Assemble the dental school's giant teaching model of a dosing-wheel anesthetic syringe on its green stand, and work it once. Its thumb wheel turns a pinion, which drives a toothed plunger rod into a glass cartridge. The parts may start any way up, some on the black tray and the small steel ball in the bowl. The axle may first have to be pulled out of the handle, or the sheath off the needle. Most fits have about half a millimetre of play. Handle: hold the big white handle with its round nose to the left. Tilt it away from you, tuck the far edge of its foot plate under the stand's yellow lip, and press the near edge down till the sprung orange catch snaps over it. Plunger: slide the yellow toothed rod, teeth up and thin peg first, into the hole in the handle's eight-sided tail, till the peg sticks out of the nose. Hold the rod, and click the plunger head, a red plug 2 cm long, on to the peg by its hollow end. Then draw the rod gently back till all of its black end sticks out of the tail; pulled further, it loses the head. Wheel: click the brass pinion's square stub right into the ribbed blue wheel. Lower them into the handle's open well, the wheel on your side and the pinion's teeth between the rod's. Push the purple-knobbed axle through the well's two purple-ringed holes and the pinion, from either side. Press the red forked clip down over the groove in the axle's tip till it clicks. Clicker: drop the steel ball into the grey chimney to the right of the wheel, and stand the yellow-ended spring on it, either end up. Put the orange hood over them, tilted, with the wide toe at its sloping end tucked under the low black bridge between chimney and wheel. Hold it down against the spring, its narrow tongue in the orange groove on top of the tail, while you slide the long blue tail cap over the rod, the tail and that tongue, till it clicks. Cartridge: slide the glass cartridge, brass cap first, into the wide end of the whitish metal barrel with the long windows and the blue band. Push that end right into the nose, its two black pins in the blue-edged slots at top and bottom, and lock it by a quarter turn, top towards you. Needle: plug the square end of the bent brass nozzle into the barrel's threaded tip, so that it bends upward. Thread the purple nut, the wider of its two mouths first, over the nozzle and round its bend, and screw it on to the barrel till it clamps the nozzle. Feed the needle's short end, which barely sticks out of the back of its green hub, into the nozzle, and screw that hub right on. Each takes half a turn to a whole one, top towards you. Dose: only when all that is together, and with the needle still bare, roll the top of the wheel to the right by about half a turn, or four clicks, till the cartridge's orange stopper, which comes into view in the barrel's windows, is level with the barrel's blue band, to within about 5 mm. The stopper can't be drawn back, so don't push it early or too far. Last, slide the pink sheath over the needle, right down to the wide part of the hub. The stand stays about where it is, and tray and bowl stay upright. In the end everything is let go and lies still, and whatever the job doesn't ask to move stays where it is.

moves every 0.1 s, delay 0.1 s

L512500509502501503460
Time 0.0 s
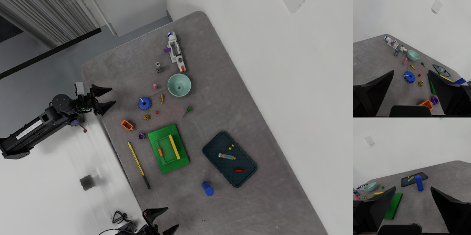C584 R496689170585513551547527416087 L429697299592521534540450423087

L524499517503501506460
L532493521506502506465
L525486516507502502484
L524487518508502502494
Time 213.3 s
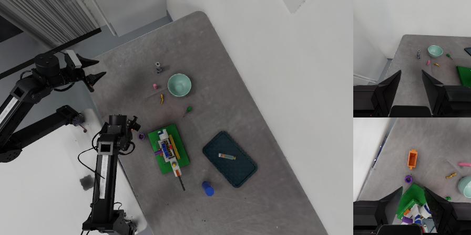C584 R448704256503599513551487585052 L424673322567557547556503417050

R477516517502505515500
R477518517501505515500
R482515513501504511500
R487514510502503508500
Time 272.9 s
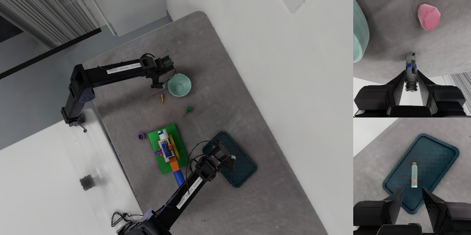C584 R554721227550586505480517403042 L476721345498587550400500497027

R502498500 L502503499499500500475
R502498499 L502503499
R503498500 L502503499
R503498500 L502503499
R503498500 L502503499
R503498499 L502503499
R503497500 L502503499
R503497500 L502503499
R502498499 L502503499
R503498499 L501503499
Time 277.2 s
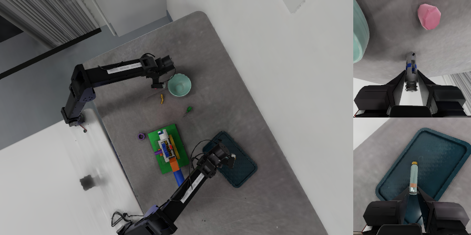C584 R557729227552585504479517404018 L476721345498587550400499497027

R501501499499500499483 L501502499
R501501499499500499483 L501502499
L501502499
R501501499 L501502499
R501501499 L501502499
R501501499 L501502499
R502501500 L501502499
L501502499
L501502499
L501502499
L501502499
L501502499
L501502499
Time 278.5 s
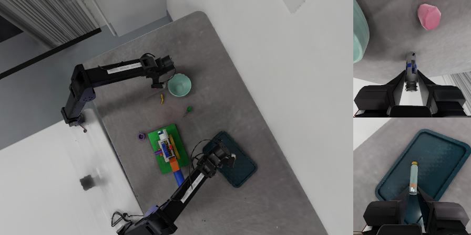C584 R558729227553585503479517404018 L476721345498587550400499497027

L501502499
L501502499
R499501500500500500514 L501502499
R499501500500500500511 L501502499
R499501500500500501509 L501502499
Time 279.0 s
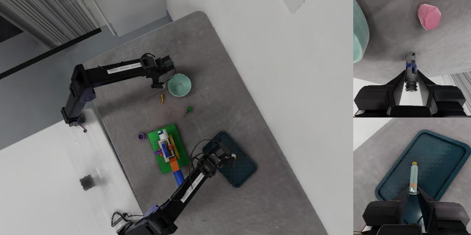C584 R558729227554584503479517404023 L476721345498587550400499497027

L501502499
L501502499
L501502499
R500501499495502502500 L501502499
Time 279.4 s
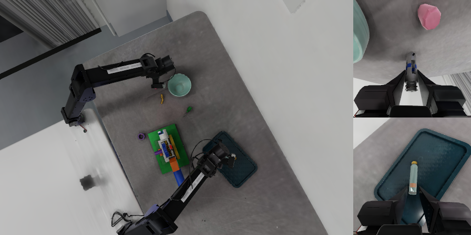C584 R558730227553585503479516404028 L476721345498587550400499497027

R501504499490504503500 L501502499
R498505497491504503500 L501502499
R495505495495502502500 L501502499
R498501496498501501472 L501502499
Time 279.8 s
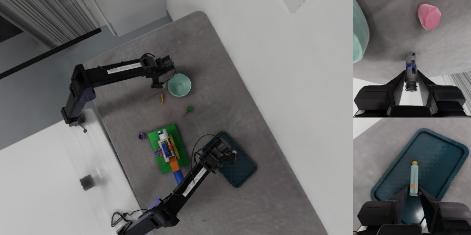C584 R558731228551586495476508403028 L476721345498587550400499497027

R501499498500501499472 L501502499
R500498498500501500482 L501502499
R501499498500501499482 L501502499
R500499498500501500482 L501502499
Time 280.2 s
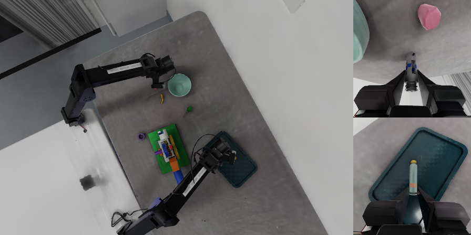C584 R558731227551586494476507403019 L476721345498587550400499497027

R500498499 L501502499
R500498498 L501502499
R500498498 L501502499
R501498499 L501502499
L501502499
R501498499 L501502499
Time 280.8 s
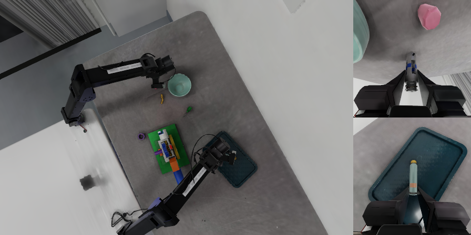C584 R558731227551586493476507403019 L476721345498587550400499497027

L501502499
L501502499
R495482497499497501490 L499482495498500498490
R490464496498493502490 L498461490497499497490
R483458495497486504490 L492457479492495494490
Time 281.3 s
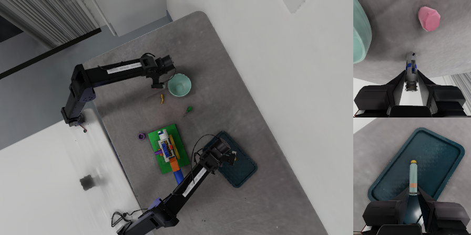C584 R557729226549587493477505403019 L476720343499588547400500497027

R478461495497482506490 L488460472489491490490
R475474494496480507490 L486473466486492490490
R474482493495480507490 L485480464485493491490
R482486496497485504490 L489485473490496493490
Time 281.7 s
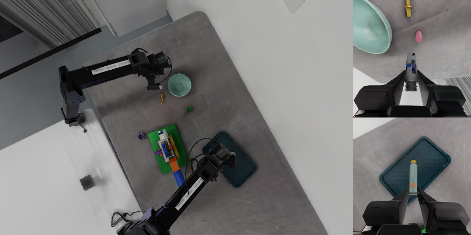C584 R550715224545590499497501400019 L473709333506594533401510488027

R483484497498485504490 L490484473489496493490
R480482496498482504490 L489483470488495492490
R482485497499485504490 L491484475490496493490
R482483497499485503490 L490483473489495494490
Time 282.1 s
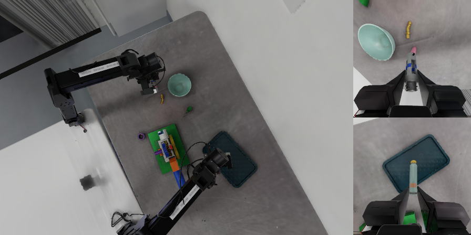C584 R544710222540592504516498401019 L469705322512598518403516481027

R478482495499483504490 L489483469486493494490
R481484495499485503490 L490484474489494495490
R481482496500484503490 L490484473488494495490
R478482495499482504490 L488484470486493495490
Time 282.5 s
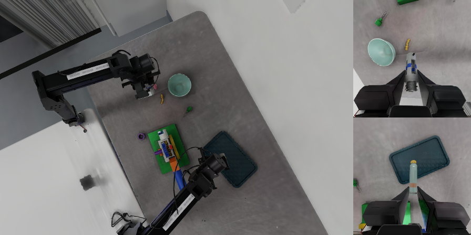C584 R538703221535593510533498406019 L466701312518598503406518472027

R481484496499486503490 L490484474489495495490
R481482496500485502490 L490484472488495496490
R477481495500482503490 L490485468486494496490
R480484497501485503490 L491486473488495497490
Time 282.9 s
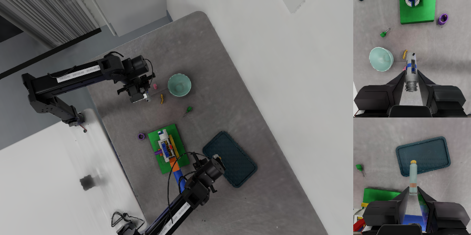C584 R531697219529595514549498413019 L463697302523597489409517463027

R480483497501484502490 L492487471487495497490
R477483495501482503490 L492488466484495497490
R480484496501485502490 L494488471487496497490
R479484495502484502490 L497489470487497498490
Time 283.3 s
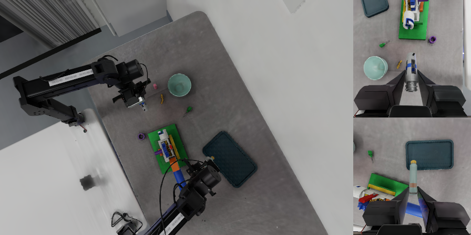C584 R525691217524595520565500424019 L460694290526593472411511455027

R475485494502482502490 L497492465485497498490
R477487496502485502490 L497492469486498498490
R476490496502484501490 L499492469486498498490
R472493495503482502490 L499493465484498499490
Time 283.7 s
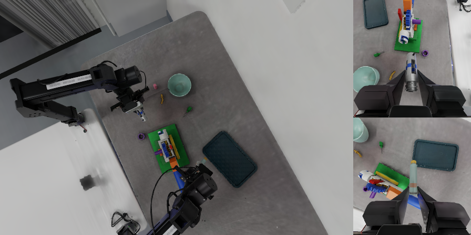C584 R518686214519595524577501436019 L459693279527586457413503451027

R476493497503484502490 L499493470487499499490
R475495497504484501490 L500492470486499500490
R470500495504482501490 L500492465484500501490
R475498498504485501490 L499493470486501501490
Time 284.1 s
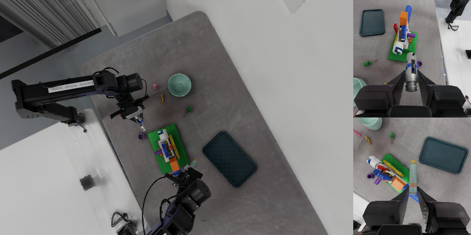C584 R509685211512595528588503452019 L459693267526577442413492451027

R475499499505483500490 L499493471486504502490
R470503496506480500490 L498494467485507503490
R465503495507477500490 L497494460482507504490
R467501496508477500490 L498492459481506505490
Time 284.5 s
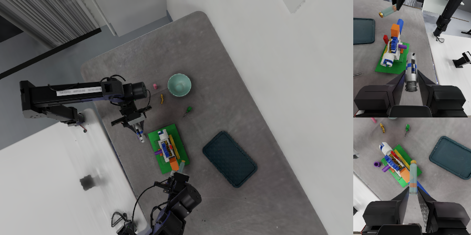C584 R500687208505595532596505471019 L459693255519566427411479458027

R478500500506484500490 L498492473487503504490
R480499500506484500490 L498493473488500505490
R478500499506481500490 L499493468485498506490
R481499500505485500490 L499493473488498504490
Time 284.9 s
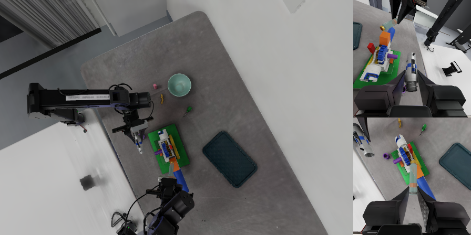C584 R492688207498593537600505492019 L458693243511552415413465466027

R478500498506484500490 L501491488494499501490
R473502496507480501490 L501492498
R468501497508477501490 L500492499
R469501497508479500490 L499494499
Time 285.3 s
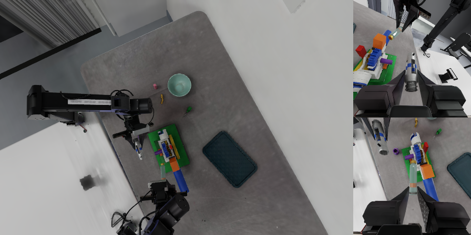C584 R485689205491591540599504512019 L458692238511546412415459468027

R475500498507484501490 L499494499
R479499504506489501490 L499494499
R481498509505492501490 L499494499
R483497510505494501490 L499494499
